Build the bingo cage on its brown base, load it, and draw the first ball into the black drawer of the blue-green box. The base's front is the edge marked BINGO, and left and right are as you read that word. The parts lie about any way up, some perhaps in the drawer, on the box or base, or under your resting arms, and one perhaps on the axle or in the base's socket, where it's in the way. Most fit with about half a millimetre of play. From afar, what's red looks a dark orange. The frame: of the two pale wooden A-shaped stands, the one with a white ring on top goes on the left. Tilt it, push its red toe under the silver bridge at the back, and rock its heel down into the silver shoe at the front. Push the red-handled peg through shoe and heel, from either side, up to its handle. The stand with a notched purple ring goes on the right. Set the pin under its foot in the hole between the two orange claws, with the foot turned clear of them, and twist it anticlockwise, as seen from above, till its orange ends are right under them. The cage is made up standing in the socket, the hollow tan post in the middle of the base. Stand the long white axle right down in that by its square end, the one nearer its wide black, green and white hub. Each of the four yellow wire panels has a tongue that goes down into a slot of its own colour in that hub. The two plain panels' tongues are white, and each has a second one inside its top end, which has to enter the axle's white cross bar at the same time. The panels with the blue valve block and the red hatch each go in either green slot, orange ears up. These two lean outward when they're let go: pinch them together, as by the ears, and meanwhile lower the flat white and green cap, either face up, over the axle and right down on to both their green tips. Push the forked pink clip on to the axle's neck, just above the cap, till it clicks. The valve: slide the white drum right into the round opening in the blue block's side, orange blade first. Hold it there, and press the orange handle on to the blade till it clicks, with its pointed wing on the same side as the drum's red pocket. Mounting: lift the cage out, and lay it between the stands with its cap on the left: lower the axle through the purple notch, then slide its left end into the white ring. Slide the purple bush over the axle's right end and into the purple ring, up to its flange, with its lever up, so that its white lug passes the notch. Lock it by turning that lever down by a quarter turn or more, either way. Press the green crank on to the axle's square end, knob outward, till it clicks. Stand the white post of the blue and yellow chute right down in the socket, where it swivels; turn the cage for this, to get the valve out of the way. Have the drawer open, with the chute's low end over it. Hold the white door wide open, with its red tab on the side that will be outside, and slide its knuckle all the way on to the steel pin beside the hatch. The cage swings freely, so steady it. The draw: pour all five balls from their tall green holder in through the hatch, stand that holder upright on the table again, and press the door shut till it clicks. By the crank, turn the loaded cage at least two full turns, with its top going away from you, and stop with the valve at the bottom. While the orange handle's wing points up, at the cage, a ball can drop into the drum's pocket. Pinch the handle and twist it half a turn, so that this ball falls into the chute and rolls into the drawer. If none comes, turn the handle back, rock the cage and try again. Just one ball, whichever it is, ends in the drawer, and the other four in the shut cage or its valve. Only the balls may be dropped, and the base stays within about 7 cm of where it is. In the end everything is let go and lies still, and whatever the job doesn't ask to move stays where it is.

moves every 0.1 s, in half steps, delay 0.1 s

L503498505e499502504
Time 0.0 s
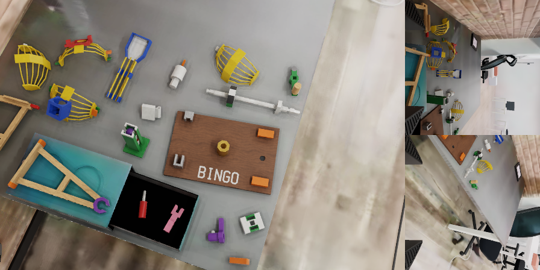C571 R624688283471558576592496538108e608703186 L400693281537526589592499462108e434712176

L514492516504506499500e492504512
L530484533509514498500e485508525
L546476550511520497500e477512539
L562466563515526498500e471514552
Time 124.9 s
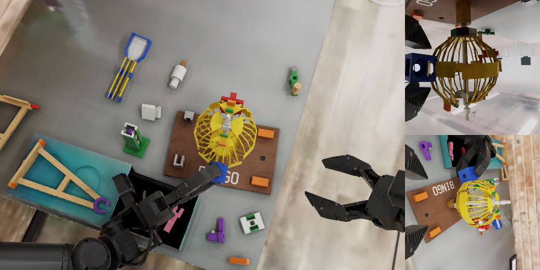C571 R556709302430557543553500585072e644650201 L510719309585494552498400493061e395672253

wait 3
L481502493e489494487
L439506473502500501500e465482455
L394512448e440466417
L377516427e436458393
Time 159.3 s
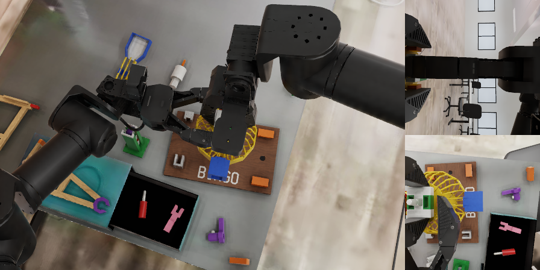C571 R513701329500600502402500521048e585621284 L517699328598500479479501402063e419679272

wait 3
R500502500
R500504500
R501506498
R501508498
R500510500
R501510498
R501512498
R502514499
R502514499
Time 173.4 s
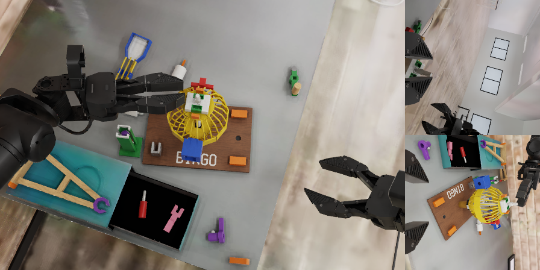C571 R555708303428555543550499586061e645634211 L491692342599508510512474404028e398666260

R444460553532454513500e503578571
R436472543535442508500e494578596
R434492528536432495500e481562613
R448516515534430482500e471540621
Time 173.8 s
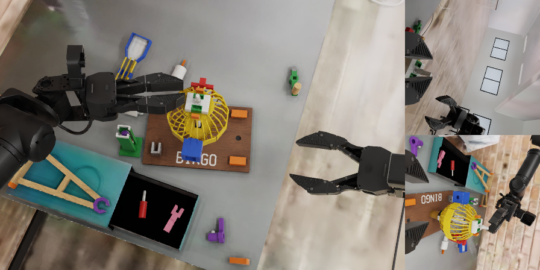C571 R543702310413543523516481597061e644647225 L491692342599508510512474404028e398666260

R467530508530436473500e465514611
R487532509524448471500e467496589
R497518510516468479500e476494556
R500508508507488491500e490496522
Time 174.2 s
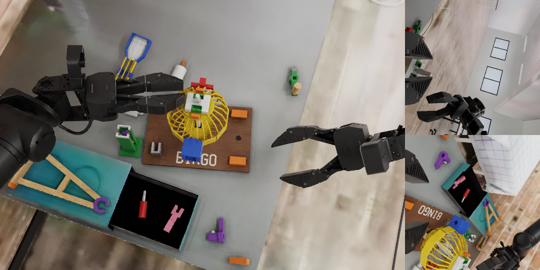C571 R538708311417556495471465589061e639651244 L491692342599508510512474404028e398666260

hold
hold
hold
hold
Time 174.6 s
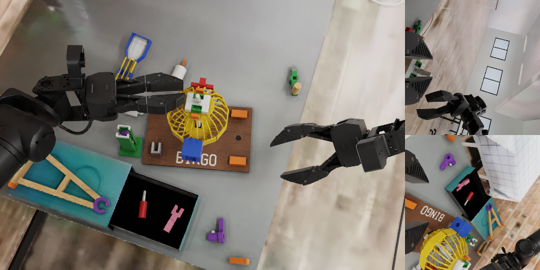C571 R538709312419558493467464587061e637651247 L491692342599508510512474404028e398666260

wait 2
R497506497501496496500e496500505
R487526494506486487500e487502525
R474550491512472478500e471504552
R464570488517460469500e453506574
R461584491521452460500e434508588
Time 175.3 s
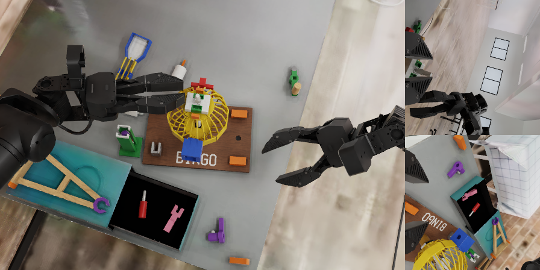C571 R535717310428568486450464579061e633651254 L491692342599508510512474404028e398666260

R460588502525446455500e418506594
R465586513530444452500e406504594
R468576526532444451500e398502584
R469560537534448453500e393500574
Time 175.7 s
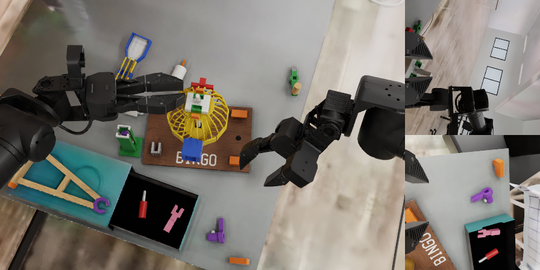C571 R529733310458588479418473550061e619652270 L491692342599508510512474404028e398666260

R466544547534454460500e399498559
R471528546530462465500e409498544
R475516539524472473500e429498530
R481506524514484485500e456498515
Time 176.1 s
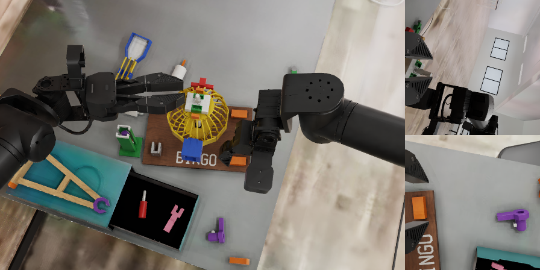C571 R524744319493600494401494515061e599652283 L491692342599508510512474404028e398666260

R493502509505494495500e484500506
hold
hold
hold
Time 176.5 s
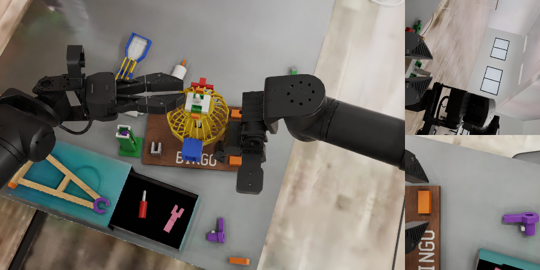C571 R522745322500600500400500508061e593652285 L491692342599508510512474404028e398666260

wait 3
R500504500
R499508502
R500510500
R498510499
R499508498
R499508498
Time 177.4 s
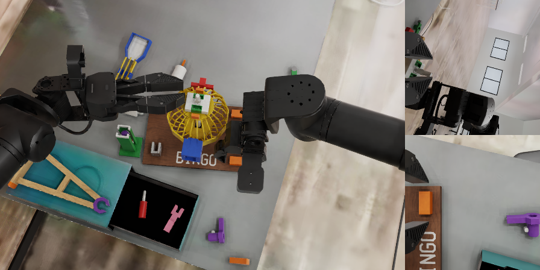C571 R522746323500600500400500508061e593652285 L491692342599508510512474404028e398666260

R499508498
R499508498
R499508498
R499508498
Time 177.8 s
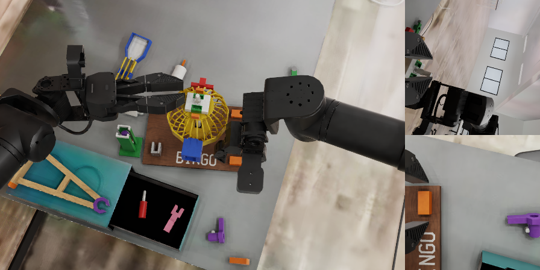C571 R522747323500600501400500508061e593653285 L491692342599508510512474404028e398666260

R499508498
R499508498
R499508498
R497508497
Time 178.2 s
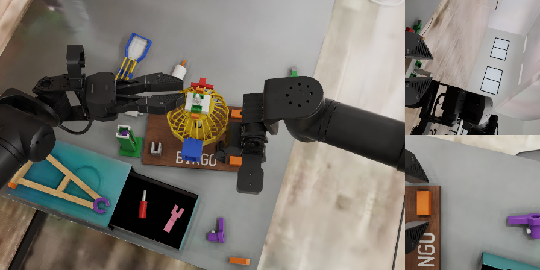C571 R522748323500600501400500508061e593653285 L491692342599508510512474404028e398666260

R497508497
R499508498
R499508498
R499506498
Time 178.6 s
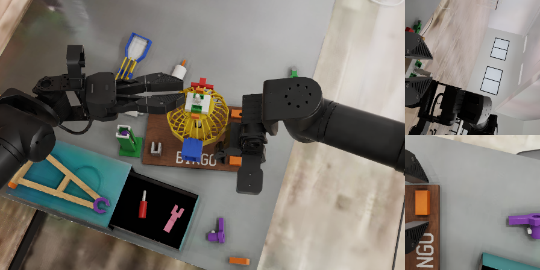C571 R522749323500600501400500508061e593654285 L491692342599508510512474404028e398666260

R499504498
R499504498
R499504498
R499502498
hold
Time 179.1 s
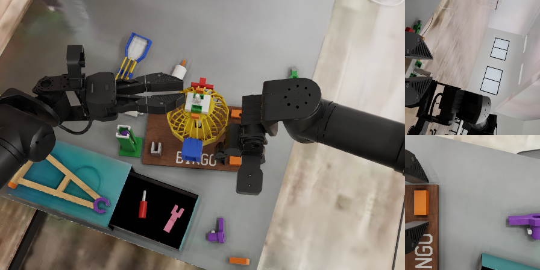C571 R522749323500600500400500508061e592654285 L491692342599508510512474404028e398666260

hold
R499500498500500500460
R499500498500500500460
R500500500500500500460
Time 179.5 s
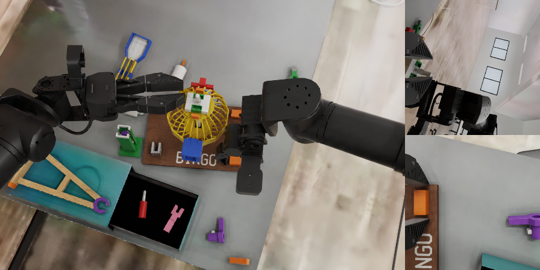C571 R522749322500600500400500508046e592654285 L491692342599508510512474404028e398666260

R500500500500502500462
R500500500500500500462
R500500500500500500462
hold
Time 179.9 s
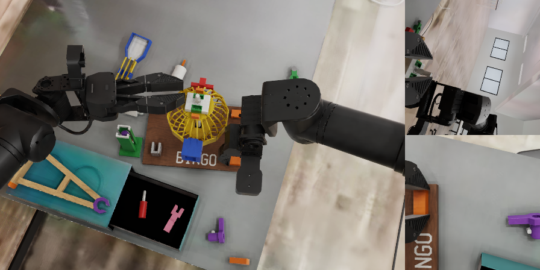C571 R522749322500600500400500508039e593654285 L491692342599508510512474404028e398666260

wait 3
R508500492500502500490
R515500481500504500490
R515500483
R517500482499502498490
R520500479499504498490
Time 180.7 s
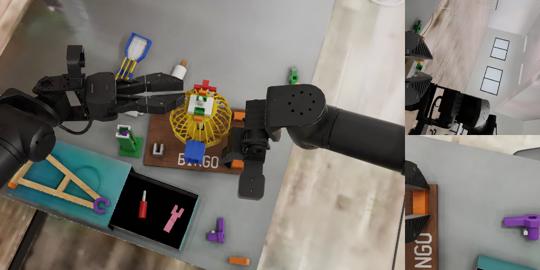C571 R523749320499600501400499510039e596654284 L491692342599508510512474404028e398666260

R519500482
R519502484499502498490
R521502483499504498490
R522502481
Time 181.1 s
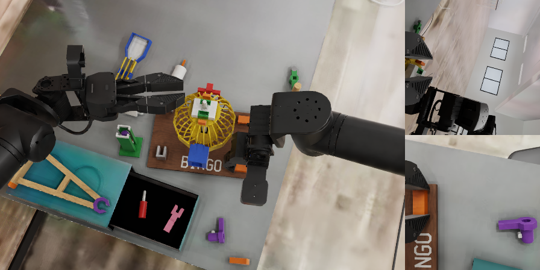C571 R525749318499600501401499512039e599654283 L491692342599508510512474404028e398666260

R521502483499504498490
R521502483
R521502483
R518502486499502498490
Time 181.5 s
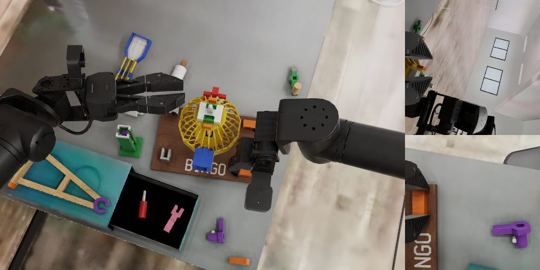C571 R527749315499600501401499514039e602654281 L491692342599508510512474404028e398666260

R516502486
R516502486499502498490
R516502488
R516502488497502497490
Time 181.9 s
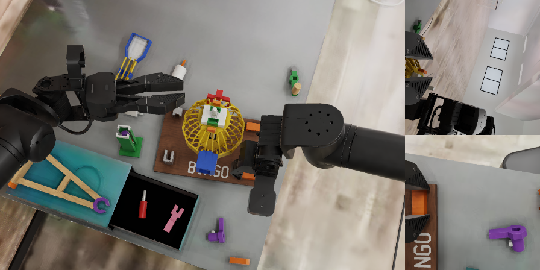C571 R529749313499600501401499515039e605654280 L491692342599508510512474404028e398666260

R516502488
R516502488499504498490
R513502489
R513502491
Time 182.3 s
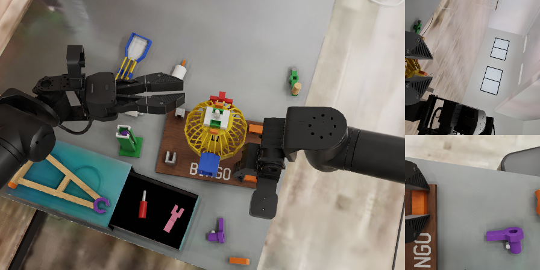C571 R530749312499600501401499516039e606654279 L491692342599508510512474404028e398666260

R512502493
R512502493
R513502491
R513502491
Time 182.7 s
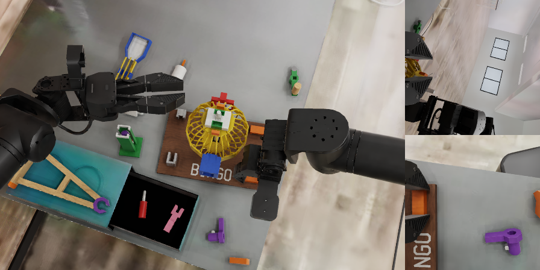C571 R531749311499600501401499517039e607654279 L491692342599508510512474404028e398666260

R513502491
R513502491
R513502491499502498490
R513502491
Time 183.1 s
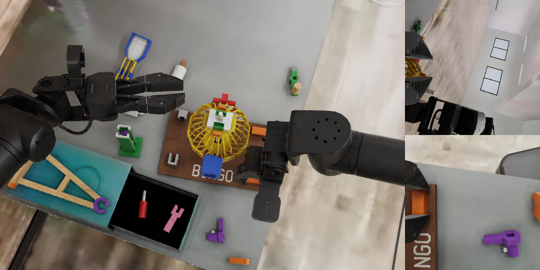C571 R531749310499600501401499517039e608654278 L491692342599508510512474404028e398666260

R513502491
R512502493
R512502493496502499490
R510502492
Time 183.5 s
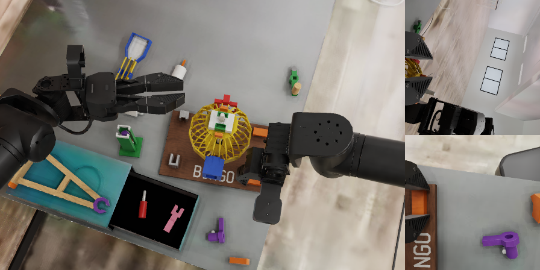C571 R532749310499600501402499518039e609654278 L491692342599508510512474404028e398666260

R510502494
R510502494
R508502494
R509502496
R509502496
R507502496
R507502496
R507502496
R507502496
R507502496
R507502496
R507502496
R507502496
R505500497
R502500499
hold
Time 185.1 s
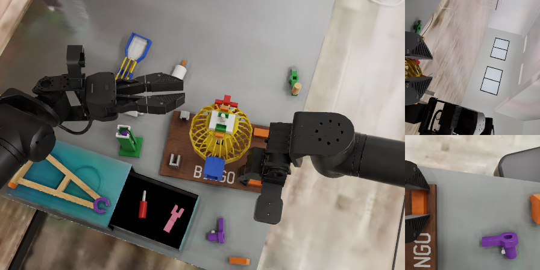C571 R532749309499600501402499518039e609654278 L491692342599508510512474404028e398666260

R502500499499502498523
R502500499501502498523
R502500499501500498521
R501500498500500500509
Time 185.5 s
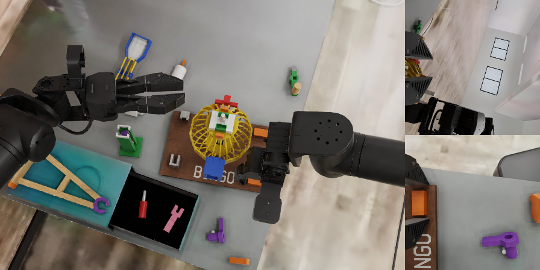C571 R533749309500600500402500519055e609654278 L491692342599508510512474404028e398666260

hold
hold
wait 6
R498454508e504480499
R496348514500502500500e516438496
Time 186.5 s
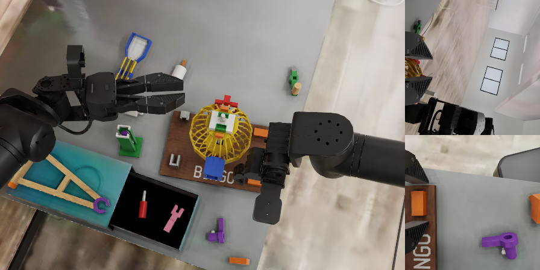C571 R533748309500600499402501519061e609652277 L491692342599508510512474404028e398666260

R494264513e526406488
R494294507507496504500e523418485
R496400505506496502500e511458491
R499476504
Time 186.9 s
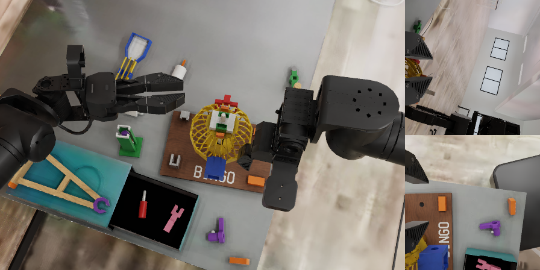C571 R533713309500600499402500519061e613640276 L491692342599508510512474404028e398666260

hold
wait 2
R499500496499502504500e505500495
R496502484492508512500e518504486
R491506471485518523500e534510476
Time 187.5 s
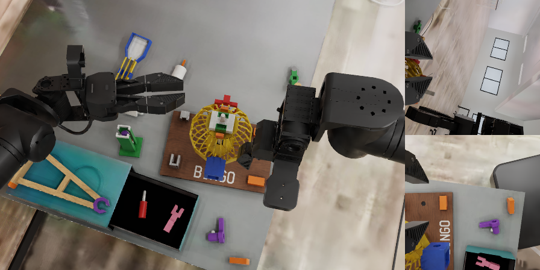C571 R532712308498600498402498520061e614639274 L491692342599508510512474404028e398666260

R486506459479528532500e547516463
R485504450473536538500e559522450
R484496454469544545500e566524435
R485486463468554549500e569524421
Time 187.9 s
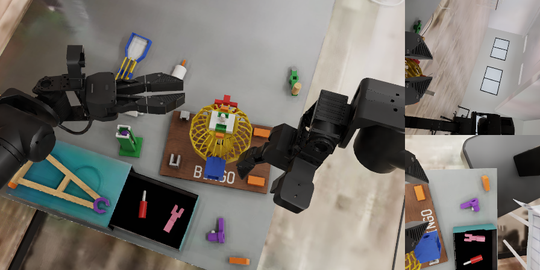C571 R528711300470594486412479542061e624642266 L491692342599508510512474404028e398666260

R494478478468564547500e571522407
R505474491469570545500e565520398
R519476507469574543500e559516390
R536482518470576540500e548510385
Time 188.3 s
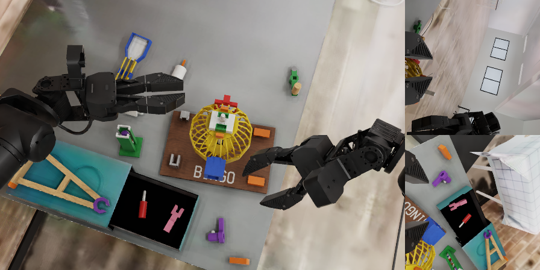C571 R526705297433573491453468582061e637646247 L491692342599508510512474404028e398666260

R554492523471578531500e539506382
R569502521470576525500e528500383
R577512515474570520500e518496389
R581522508476564512500e509494399
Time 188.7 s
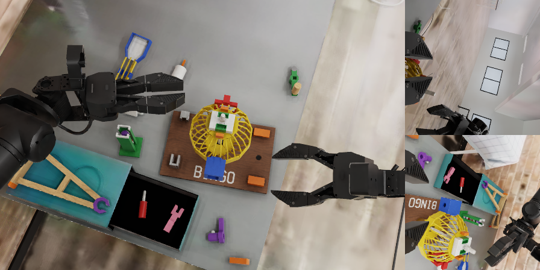C571 R537704303420557520512482598061e644647225 L491692342599508510512474404028e398666260

R574522502479556509500e503492412
R561518496484544506500e499492429
R546520490485532502500e498492448
R527514491491518502500e498494468
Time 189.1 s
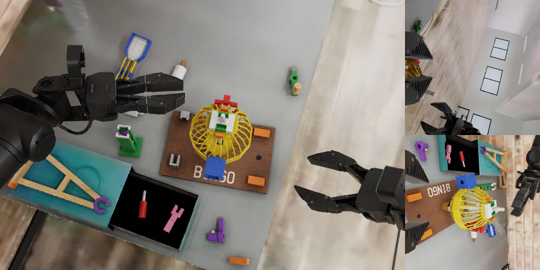C571 R551708304428557541548497588061e645645209 L491692342599508510512474404028e398666260

R512506495498506501500e498498485
R505502497
hold
hold
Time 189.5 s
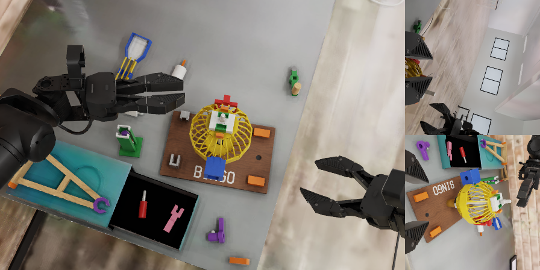C571 R554709303430557543553500585061e645645205 L491692342599508510512474404028e398666260

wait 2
L506496493503504503500e499494502
L518486478516514511500e502482509
L535476456533528517500e505466518
L542472437547540525500e510450524
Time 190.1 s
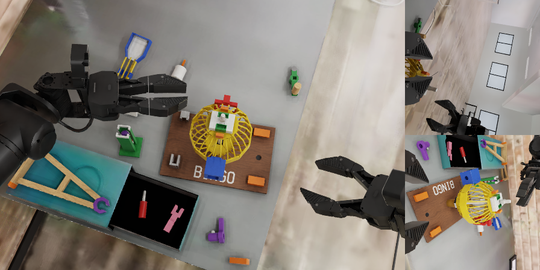C571 R554709303430557543553500585061e645645205 L494690338599513504506483402028e398663262

L536482421555548536500e510436525
L519492416557554541500e511426522
L495506420558558545500e514420518
L471518432555556548500e513416512
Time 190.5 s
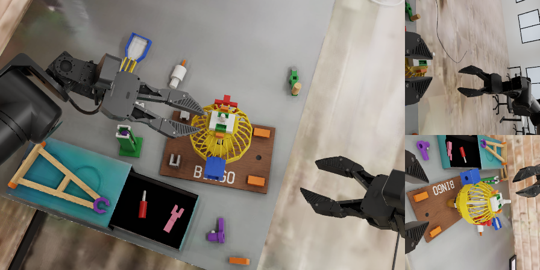C571 R554709303430557543553500585061e645645205 L499689322588542479469519407028e400651266

L450522447549550549500e509420505
L439520465542542545500e509430498
L443514480530532535500e507446496
L461506489516520523500e505468497
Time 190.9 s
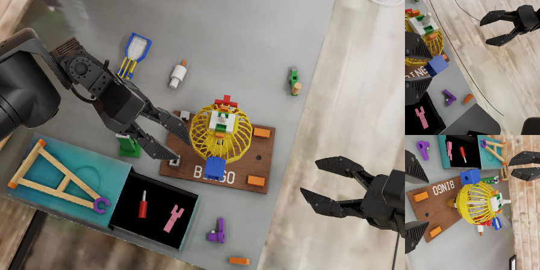C571 R554709303430557543553500585061e645645205 L489693312560576473432530433028e403637267

L485502496506508510500e501486498
hold
hold
hold
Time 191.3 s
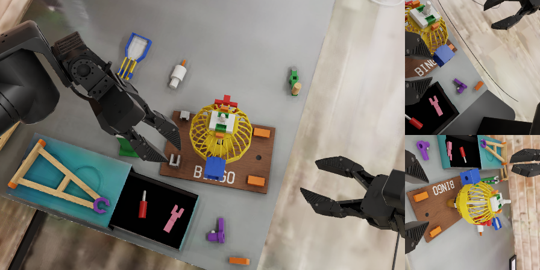C571 R554709303430557543553500585061e645645205 L486694311552581473426527439028e403633267

hold
L501506496501500502500e498498499
L503524488504504507500e504496501
L506546479508512515500e509492507
L505566468515520523500e516486511
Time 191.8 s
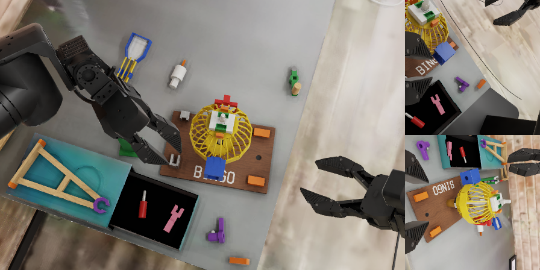C571 R554709303430557543553500585061e645645205 L486697310548584474424526441028e404632268

L502578461519524528500e522480512
L497586458521530529500e525478513
L489590456525536530500e529476514
L483590456529540529500e530472512
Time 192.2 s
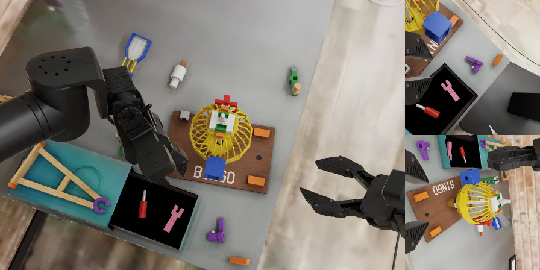C571 R554709303430557543553500585061e645645205 L486714303526595482410517461028e408628270

L483582456530546525500e532470511
L481572457530550521500e532470511
L483562458527552516500e533470509
L487552457523552513500e533470507
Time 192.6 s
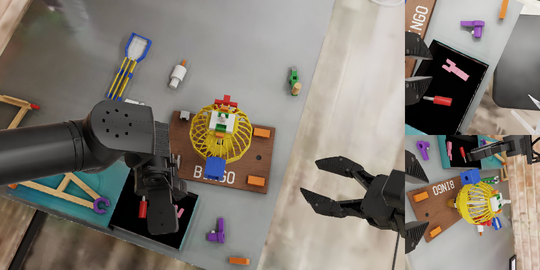C571 R554709303430557543553500585061e645645205 L482731296506600500400506497028e415623272

L492542454521550508500e532472505
L494534453516548502500e527472501
L496526453510542501500e523476500
L497518458506534502500e520482501
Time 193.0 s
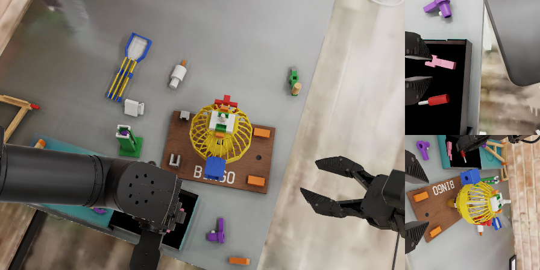C571 R554709303430557543553500585061e645645205 L481739288505599513406500533028e421617273

L499512465504526499500e515486500
L500506477502516499500e508492500
L499502489e502496501
hold
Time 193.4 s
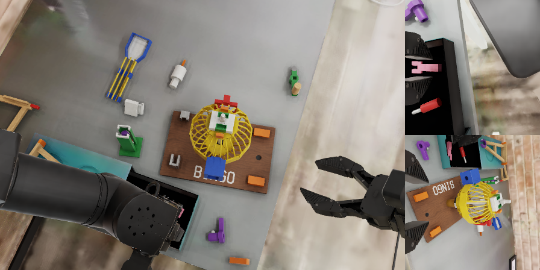C571 R554709303430557543553500585061e645645205 L481741282507599515412499547028e424614274

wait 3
L500506500
L500512500
L500516500
L500516500498498499500
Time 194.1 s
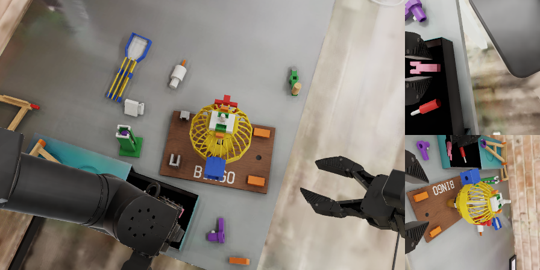C571 R554709303430557543553500585061e645645205 L481743282507599515412499548028e424615274

L500512500
L501512502
L501512502
L502512501
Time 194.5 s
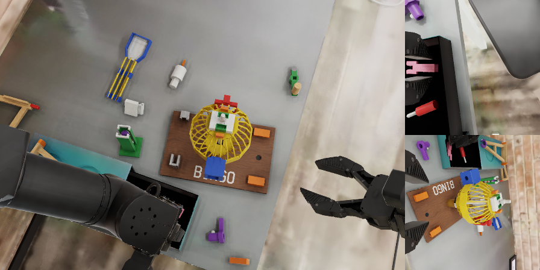C571 R554709303430557543553500585061e645645205 L481745282507599515412499548028e425617275

L502510501
L499508502
L499508502
L502506501
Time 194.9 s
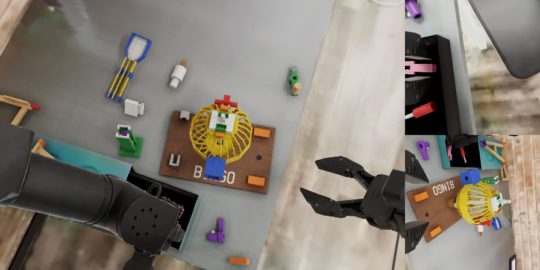C571 R554709303430557543553500585061e645645205 L481747282507599515412499548028e425618276

L502506501
L501508502
L501508502
L499508502
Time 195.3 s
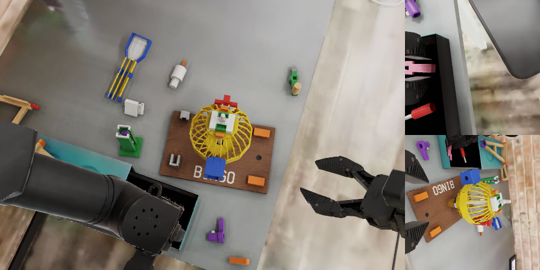C571 R554709303430557543553500585061e645645205 L481748283507599515412499548028e426619277

L499508502
L501508502
L502508501
L502508501
